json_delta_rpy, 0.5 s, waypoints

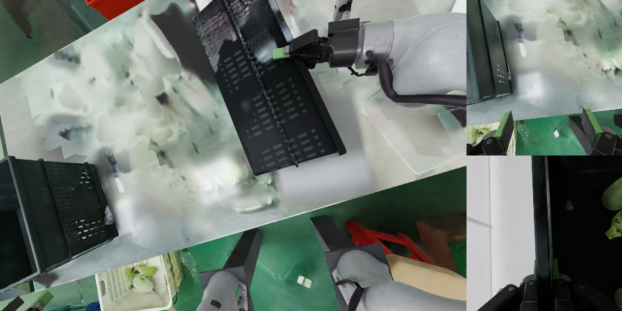R 690 -155 366, 33 94 -11, 1 -12 -99, 14. L 270 550 467, 47 2 -88, 1 -100 -2, 87. Camera 418 -84 857, 13 20 -97, -24 -94 -22

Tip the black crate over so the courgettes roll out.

{"right": {"position": {"x": 12.6, "y": -99.1, "z": 4.7}, "rotation": {"roll": 12.4, "pitch": 1.1, "yaw": -0.6}, "grip": 0.00}, "left": {"position": {"x": -0.1, "y": 0.0, "z": 0.0}, "rotation": {"roll": -0.1, "pitch": 0.0, "yaw": 0.0}}}
